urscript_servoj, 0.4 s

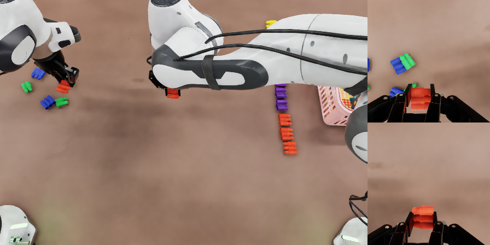R joints 42 45 12 -78 -5 119 54, 430 47 97, -10 0 -100, 1 -100 0, 36. L joints -3 6 -15 -142 3 147 -2, 455 394 97, 0 0 -100, -31 -95 0, 36. Camera -2 0 892, 38 1 -93, 3 -100 0
servoj([0.7287, 0.7834, 0.2147, -1.3651, -0.0808, 2.0784, 0.9395]) # right
rq_move(153) # right
servoj([-0.0516, 0.1021, -0.2555, -2.4738, 0.0575, 2.5651, -0.0319]) # left
rq_move(154) # left

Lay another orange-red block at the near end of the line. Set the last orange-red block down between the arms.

servoj([0.7079, 0.7103, 0.2192, -1.5001, -0.0746, 2.1414, 0.9296]) # right
rq_move(255) # right
servoj([-0.0807, 0.1245, -0.2634, -2.4508, 0.0678, 2.5630, -0.0792]) # left
rq_move(253) # left
